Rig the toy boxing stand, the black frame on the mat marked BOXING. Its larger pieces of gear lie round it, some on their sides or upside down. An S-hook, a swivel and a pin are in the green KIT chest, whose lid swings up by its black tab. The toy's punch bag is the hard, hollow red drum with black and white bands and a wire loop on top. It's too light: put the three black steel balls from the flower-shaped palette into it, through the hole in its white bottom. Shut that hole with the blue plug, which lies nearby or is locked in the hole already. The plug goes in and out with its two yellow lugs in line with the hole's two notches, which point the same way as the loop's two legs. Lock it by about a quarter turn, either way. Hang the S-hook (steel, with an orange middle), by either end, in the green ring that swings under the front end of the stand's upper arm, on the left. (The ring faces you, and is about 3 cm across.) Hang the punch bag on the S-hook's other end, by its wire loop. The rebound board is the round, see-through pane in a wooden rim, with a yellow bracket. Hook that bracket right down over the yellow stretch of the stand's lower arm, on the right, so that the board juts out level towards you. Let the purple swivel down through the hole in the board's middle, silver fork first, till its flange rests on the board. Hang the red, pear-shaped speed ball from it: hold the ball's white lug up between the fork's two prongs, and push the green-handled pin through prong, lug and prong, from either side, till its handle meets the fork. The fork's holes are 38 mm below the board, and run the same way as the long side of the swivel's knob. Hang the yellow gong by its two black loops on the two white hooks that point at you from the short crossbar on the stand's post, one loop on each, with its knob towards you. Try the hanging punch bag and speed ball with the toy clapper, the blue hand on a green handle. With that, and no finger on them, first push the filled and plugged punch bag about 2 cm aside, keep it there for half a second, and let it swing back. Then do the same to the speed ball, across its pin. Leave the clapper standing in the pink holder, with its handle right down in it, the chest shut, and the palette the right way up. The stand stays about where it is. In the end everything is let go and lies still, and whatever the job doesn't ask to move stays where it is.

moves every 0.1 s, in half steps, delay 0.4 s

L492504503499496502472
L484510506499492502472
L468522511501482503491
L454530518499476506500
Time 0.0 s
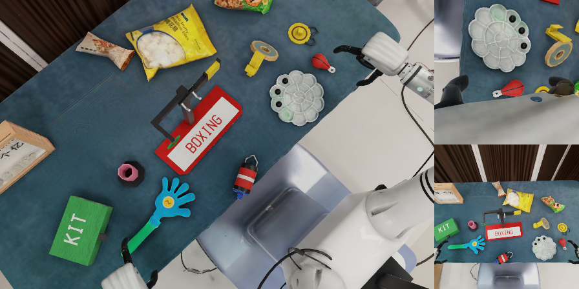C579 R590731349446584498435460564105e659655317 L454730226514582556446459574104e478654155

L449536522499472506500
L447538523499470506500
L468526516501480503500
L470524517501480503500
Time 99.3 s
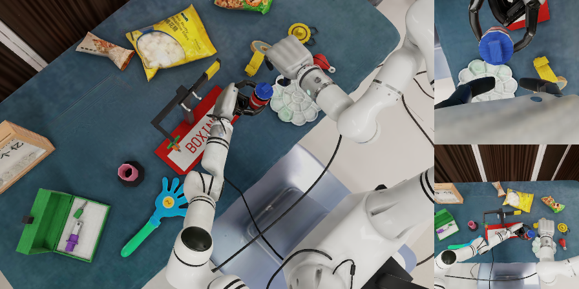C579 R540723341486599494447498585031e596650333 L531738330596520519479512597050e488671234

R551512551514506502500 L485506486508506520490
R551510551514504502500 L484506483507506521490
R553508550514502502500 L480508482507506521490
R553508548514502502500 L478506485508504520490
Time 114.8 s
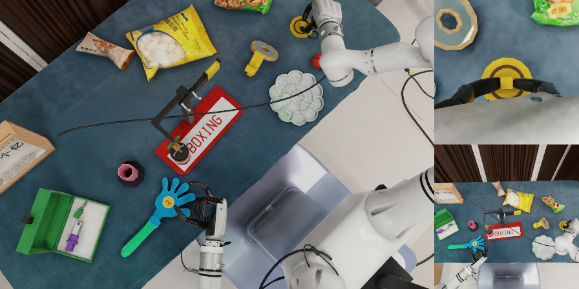C579 R566752393455589509518499598015e611667333 L479742263416516551554518582069e479683185

R460476467521468488490
R462478464519470487490
R460478463519470487490
R462478464520470490490
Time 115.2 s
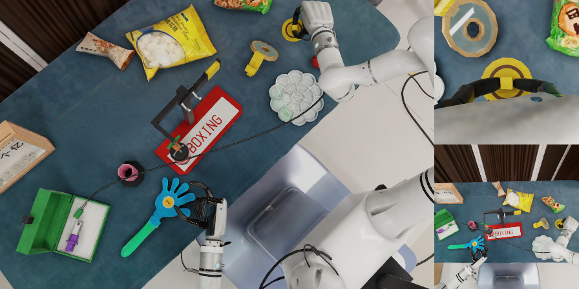C579 R558748387460591512497486599015e609667333 L479742263416516551554518582069e479683185

R460478463520468490490
R461480461519468487490
R462480459519470487490
R462482459520470490490
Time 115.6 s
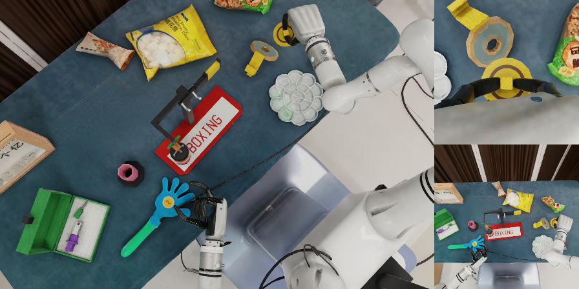C579 R550743380465592518474473593015e607668332 L479742263416516551554518582069e479683185

R462484459520470490490
R464486456521470488490
R460486454520470490490
R463488453520470490490
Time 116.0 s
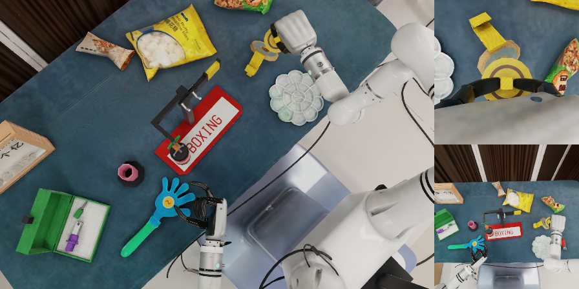C579 R543738373469592524452463580015e603668332 L479742263416516552554518582069e479683185

R463490453520470490490
R464490451520470490490
R464490451523470489490
R464490451523470489490
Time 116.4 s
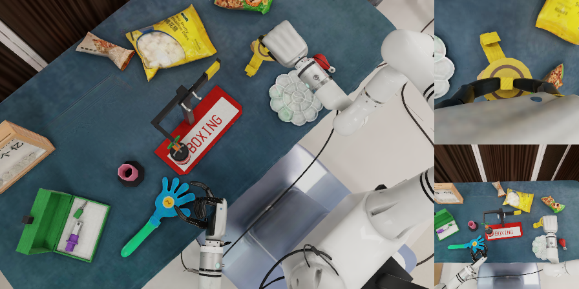C579 R536735365471590531436457564015e600668331 L479742263416516552554518582069e479683185

R464490451520470490490
R465488452522470491490
R465490448522470491490
R465490448522472491490
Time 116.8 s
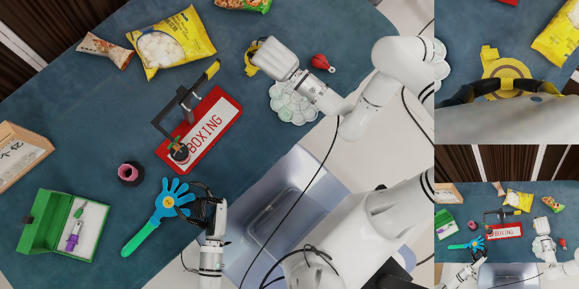C579 R528733355471587540419455538015e595668330 L479742263416516552554518582069e479683185

R465488448522472491490
R465488448522470491490
R466490446525470490490
R468488447524472492490
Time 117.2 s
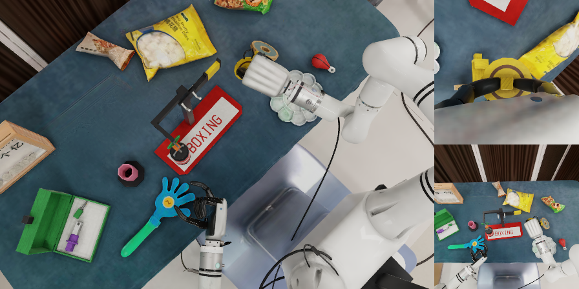C579 R522731346468583547411457516015e590667328 L479742263416516552554518582069e479683185

R467488444522472491490
R468484447524472492490
R468482451524472492490
R469480454524472492490
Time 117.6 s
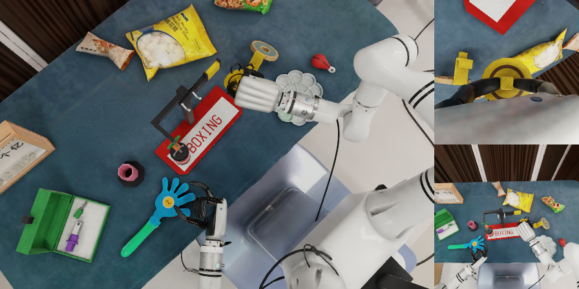C579 R514727335463575555408464487015e584664326 L479742263416516552554518582069e479683185

R470478452526472492490
R469476454526472492490
R470476457524472492490
R483484476515484496490
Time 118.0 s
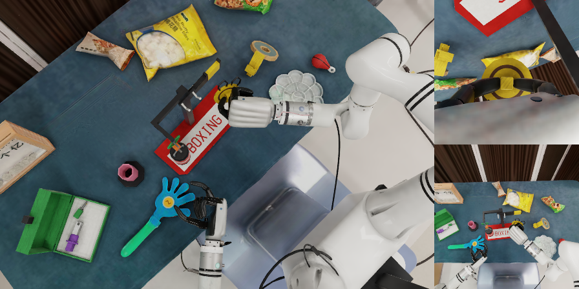C579 R507724324456567559411474463015e578659324 L479742263416516552554518582069e479683185

R482484478515484496490
R475478470521476493490
R465466467525472494490
R465468472526472492490
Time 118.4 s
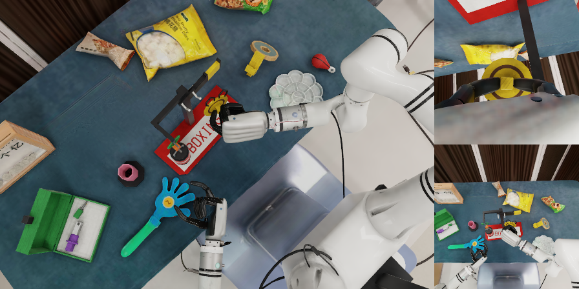C579 R501719316448559561419486444015e572650321 L479742263416516552554518582069e479683185

R480482486517484497490
R495494497506494501490
hold
hold
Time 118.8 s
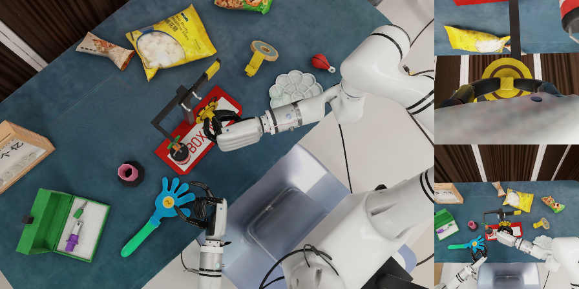C579 R496714310440553560429499430015e569643317 L479742263416516552554518582069e479683185

hold
hold
hold
hold
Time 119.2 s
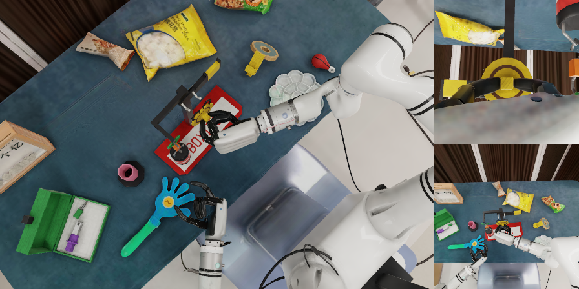C579 R494712309437550560432503426015e568639316 L479742263416516552554518582069e479683185

hold
R499502497
R499504497497500501490
R495502502
R490500506
R490498506
R491500505
R490500506
R490500506
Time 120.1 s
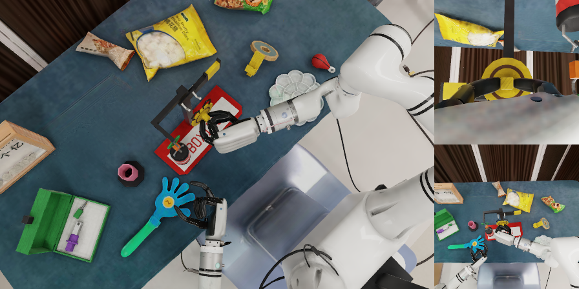C579 R494713309437550559432502426015e568640316 L479742263416516552554518582069e479683185

R490500506
R490500506
R491500505
R494504504
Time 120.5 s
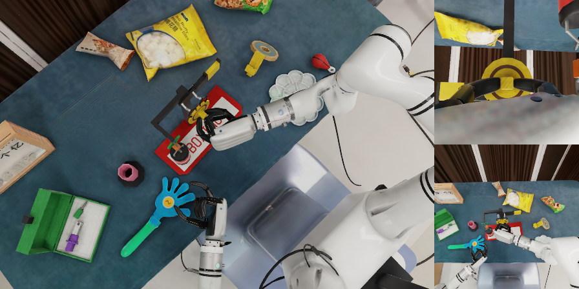C579 R492713311437550559432502426015e568640316 L479742263416516552554518582069e479683184

R494508504
R494508504
R495508502
R495510502
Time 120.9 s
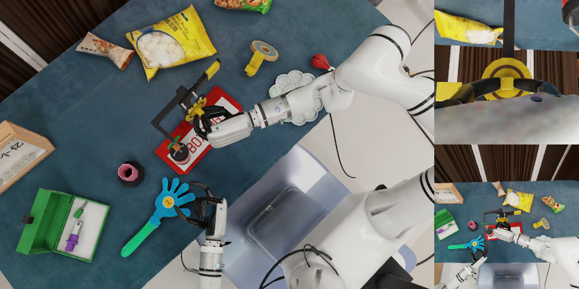C579 R490713312437550559432502426015e568641316 L479742263416516552554518582069e479683184

R495510502
R495510502
R495512502
R497510501
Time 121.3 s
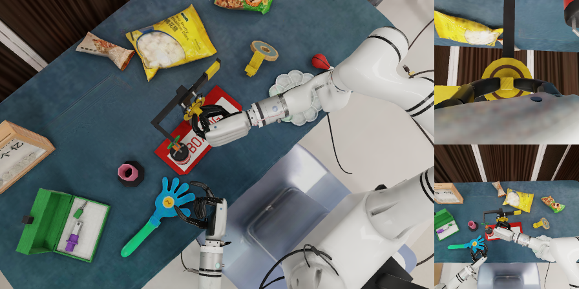C579 R489715313437550559432502426015e567642316 L479742263416516552554518582069e479683184

R500504500
hold
hold
hold
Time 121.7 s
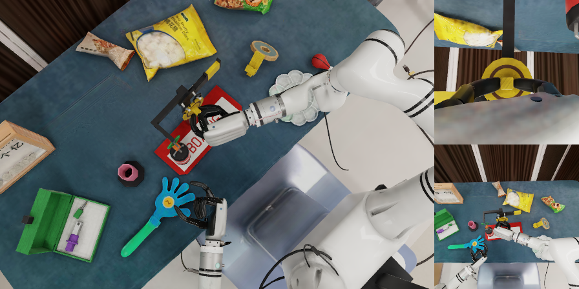C579 R488717314437550559432502426015e567645316 L479742263416516552554518582069e479683184

R498500499500500500531
R498500499500500500531
R500500500500500500518
R500500500500500500505
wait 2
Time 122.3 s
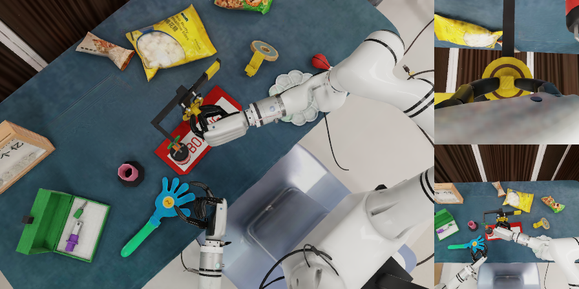C579 R488718314437550559433502426026e567645316 L479742263416516552554518582069e479683184

hold
R504496495
R509492491
R519482483
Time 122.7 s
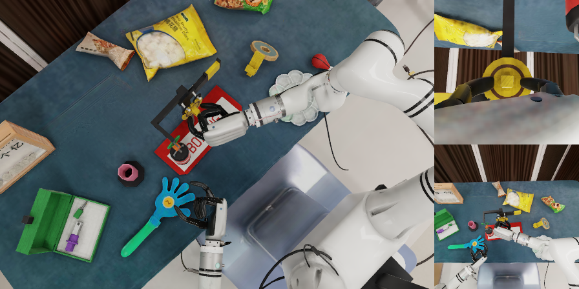C579 R488718314437550559433502426034e567645316 L479742263416516552554518582069e479683184

R529474476
R541488489496510500525
R548504506491522500525
R552522525486530498513
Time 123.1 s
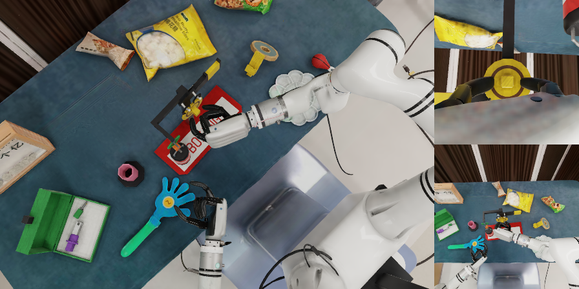C579 R490717312437551559433502426034e568644317 L479742263416516552554518582070e479683184

R549530532485534499505
R543532541487536500500
R538532541486534498500
R532528544487534498500
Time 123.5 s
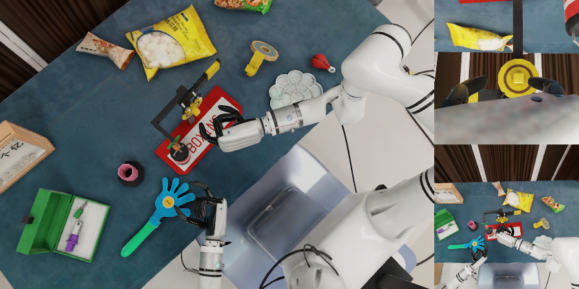C579 R499716311443553563425500433055e570644318 L479742263416516552554518582070e479683184

R529528545487536498500
R528530547487536498500
R526528548487534498500
R524528547487534498500
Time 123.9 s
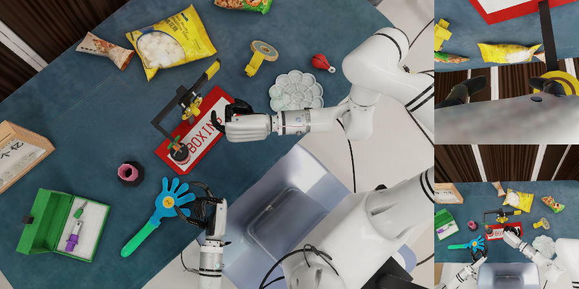C579 R507723320461560570411495454056e573651321 L479742263416516552554518582070e479683184

R524526547489536499500
R524528547490536497500
R524526547488536497500
R524526547488534497500
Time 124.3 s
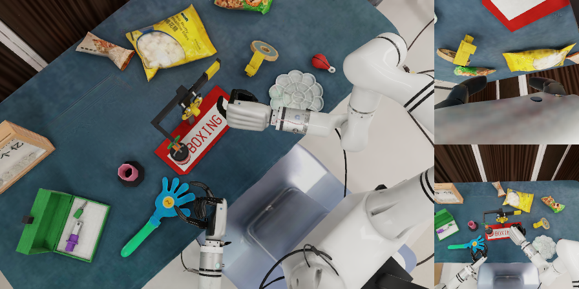C579 R513729329479567571403493479056e576657323 L479742263416516552554518582070e479683184

R522528546488534497500
R523528544488536497500
R523526544488534497500
R515516525494520499500
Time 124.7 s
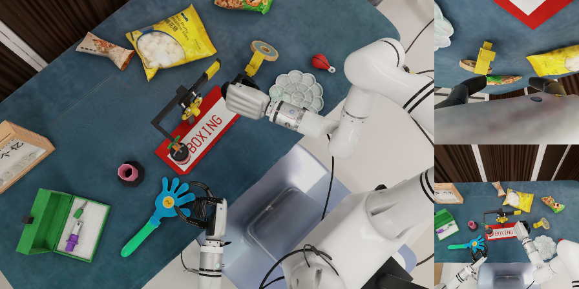C579 R518734339499573568400494505057e577661323 L479742263416516552554518582070e479683184

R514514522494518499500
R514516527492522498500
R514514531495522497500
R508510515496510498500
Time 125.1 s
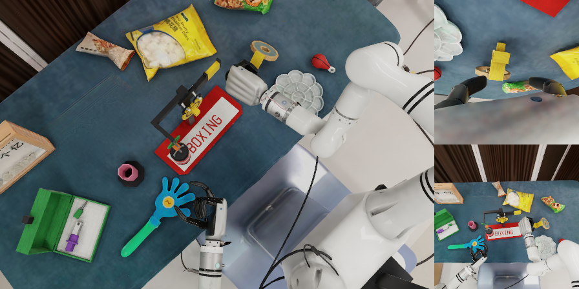C579 R522739348515578561404497529057e578663323 L479742263416516552554518582070e479683184

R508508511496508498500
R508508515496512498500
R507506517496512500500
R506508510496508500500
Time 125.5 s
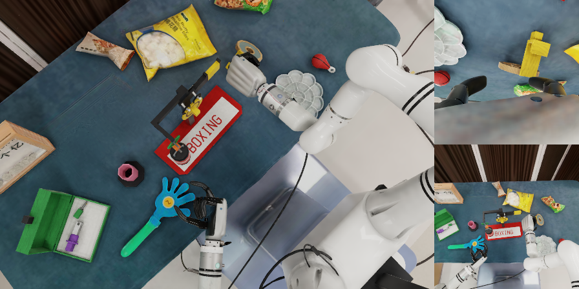C579 R524742353524580555409499541057e578664322 L479742263416516552554518582070e479683184

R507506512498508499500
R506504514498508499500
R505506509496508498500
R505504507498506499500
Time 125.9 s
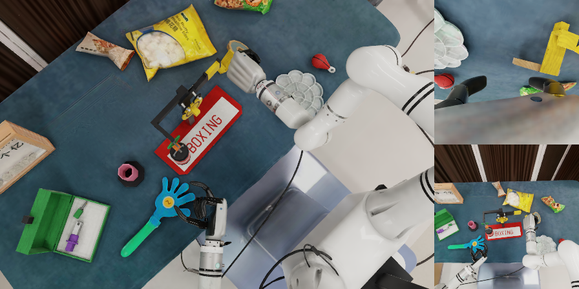C579 R526744356528582551412501548057e578664322 L479742263416516552554518582070e479683184

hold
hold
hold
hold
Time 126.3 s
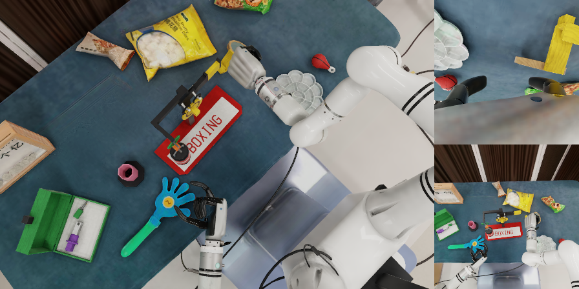C579 R527745358531582547415502552057e578664322 L479742263416516552554518582070e479683184

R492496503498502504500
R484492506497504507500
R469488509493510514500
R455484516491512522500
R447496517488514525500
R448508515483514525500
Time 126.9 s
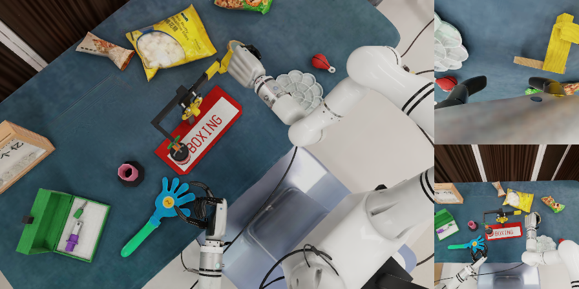C579 R527745358531583547415502553057e578665322 L479742263416516552554518582070e479683184

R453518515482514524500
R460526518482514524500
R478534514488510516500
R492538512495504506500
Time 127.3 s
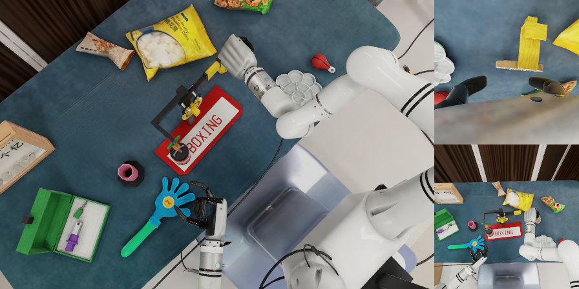C579 R517743362521591537422493562057e577666321 L479742263416516552554518582070e479683184

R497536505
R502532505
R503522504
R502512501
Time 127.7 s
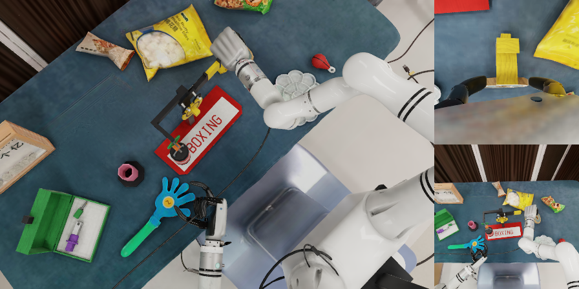C579 R511749366510596526429488570057e577670319 L479742263416516552554518582070e479683184

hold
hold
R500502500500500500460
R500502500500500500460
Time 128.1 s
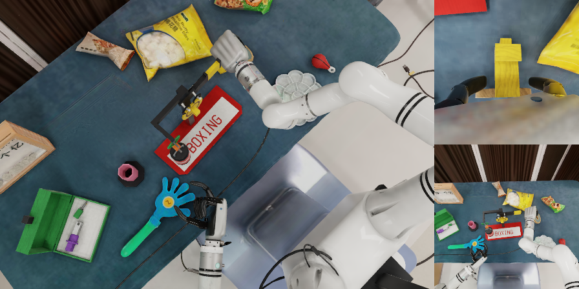C579 R511754367509596525430489570057e577674316 L479742263416516552554518582070e479683184

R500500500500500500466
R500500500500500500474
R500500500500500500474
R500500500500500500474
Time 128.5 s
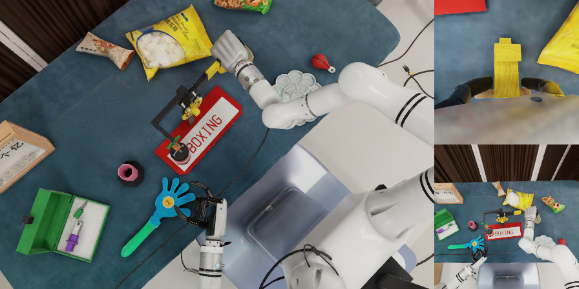C579 R511754367509596525430489570034e576675316 L479742263416516552554518582070e479683184

R500484500
R500468500
R499442506
R497428505
R497452505
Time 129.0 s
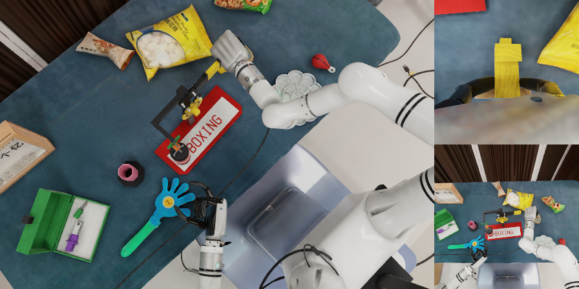C579 R511754367509596525429489570031e577674317 L479742263416516552554518582070e479683184

R497482505
hold
R497496501
R497496501
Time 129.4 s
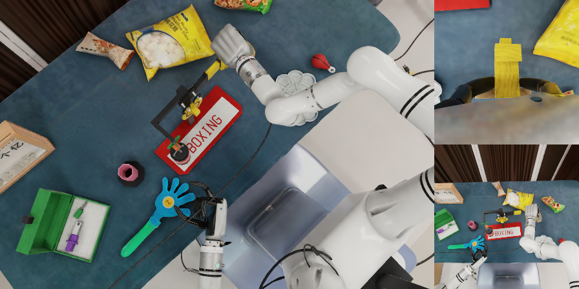C579 R511745366510596524429489570031e578668321 L479742263416516552554518582070e479683184

R497496501
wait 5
R503498495497498505490 L505498504501502494460
R503498488494498508490 L509494509501504489460
R509498478490494515490 L517486519502508483482
R509496467486492524490 L524484525501512474500
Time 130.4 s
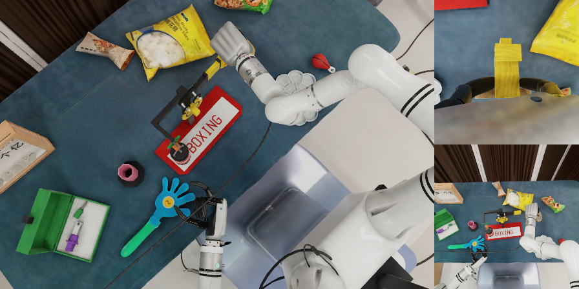C579 R511743367509596525430489570031e578666322 L479742263416516552554518582070e479683185

R515498465486490524490 L526482528501514470500
R516498468485488526490 L526480528501514470500
R514498467483486525490 L529478527501514470500
R516498468482486524490 L529480527500514469500
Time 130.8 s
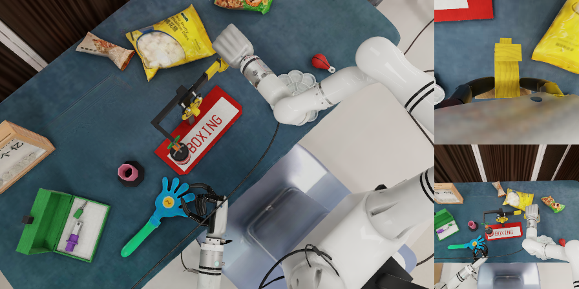C579 R511742364501598520429486569031e581666324 L481741265419523553557512581033e478682186

R514498467480486524490 L527478526498514468500
R516500468480486524490 L527476526498514468500
R514498467480486524490 L527476526499514470500
R517498466479486521490 L529474527499514470500
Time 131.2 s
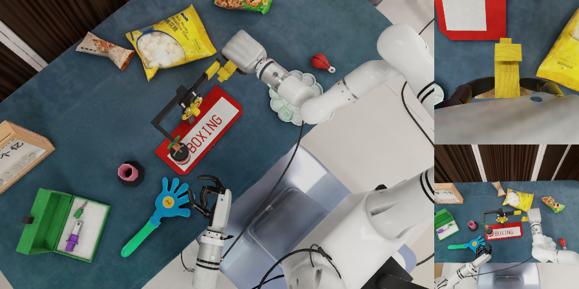C579 R513741355477597505426479565031e595666330 L487738272434543561566495575033e474676191

R517496466477484520490 L529472527498512468500
R517496464477484520490 L529472527498512468500
R518494467476484517490 L529472527498512468500
R518492467477484516490 L527470526499512470500
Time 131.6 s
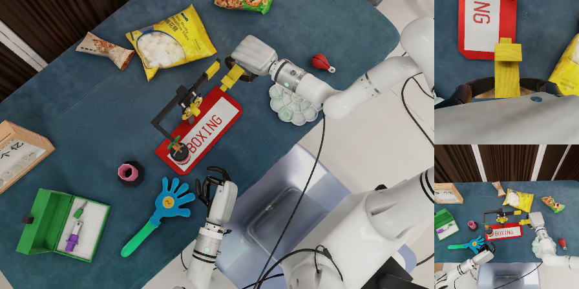C579 R515740348459590487425475561031e608667333 L493734277453559565569479569033e471671197

R519490469478486514490 L527468526497512470500
R517490468478486514490 L529468527497514470500
R518488471478486514490 L528466529497512470500
R518488471479486512490 L527468526497512470500
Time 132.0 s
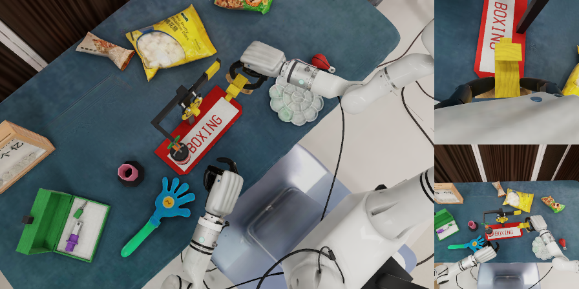C579 R517737341448578465422474557031e618667333 L499729282475571566568464564033e470667202

R519488469477486511490 L525466527495510469500
R519486469477486511490 L526466528495510469500
R521486470477486511490 L527464526495510469500
R522484468474486512490 L527466526495510469500
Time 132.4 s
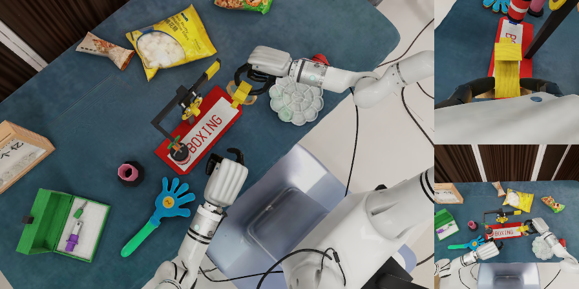C579 R520734334444563446420476555031e624667332 L505723287500576565563450559033e470664207

R523482467474484512490 L529466527495512469500
R522478464474484512490 L529466527495512469500
R520478463474482512490 L529464527493510468500
R520478463472482511490 L529464527493510468500
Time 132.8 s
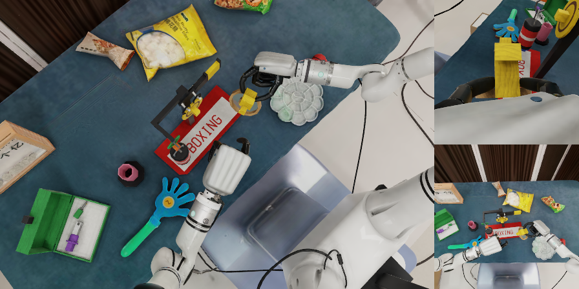C579 R523730328445545430417478551031e626666332 L512716292524577560554438557033e470662212

R520478463472482511490 L529464527495510469500
R521476461470484512490 L532464526495510469500
R512488475484490506490 L519478516498506481500
R503500488 L504494506
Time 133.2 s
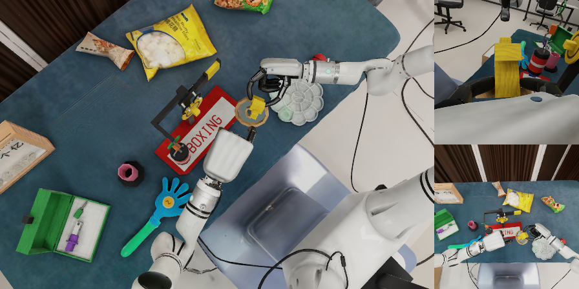C579 R528724322450524417413481546031e624667332 L518709297548571552542429557033e472661217

hold
hold
R502502496
R502502496
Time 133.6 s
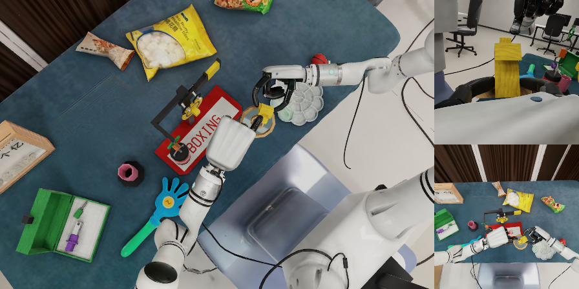C579 R531721317457508410411482541031e623669332 L523704301562563547533425557033e474662220

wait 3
L505506507499500502500
L510510511
L518518518496500503500
L519520520496500505500
L518518518
L512512512
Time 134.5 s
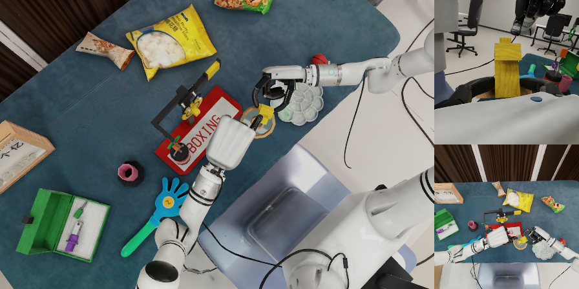C579 R531721316457508410410483541031e622669332 L523704302562563547533425557032e474662221

L509512509
L509510509
L512510508
L512510508
